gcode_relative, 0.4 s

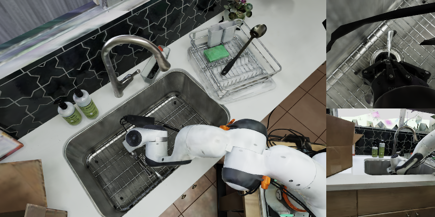R 674 -281 22, -3 -39 -92, -100 6 1, 5. Camera 549 121 1151, 3 -46 -89, -100 -8 1

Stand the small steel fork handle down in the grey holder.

G91 G1 X-2.5 Y-23.1 Z19.2 A-2.4 B0.2 C-0.1 S0.0
